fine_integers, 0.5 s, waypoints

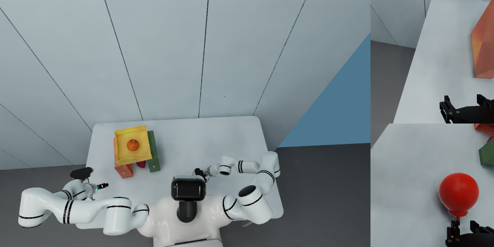R 265 -71 50, 14 41 -90, 95 21 24, 31. L 221 458 158, 33 8 -94, 22 -97 0, 61. Camera -153 10 1371, 52 -3 -85, -8 -100 -1
26473,-7111,5005,-17789,-23242,-6366,3081,22085,45780,15786,-30365,-3440,-5377,6105

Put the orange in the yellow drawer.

26307,-6988,4508,-17799,-23207,-6376,3026,22011,45634,15608,-30387,-3517,-5342,6172
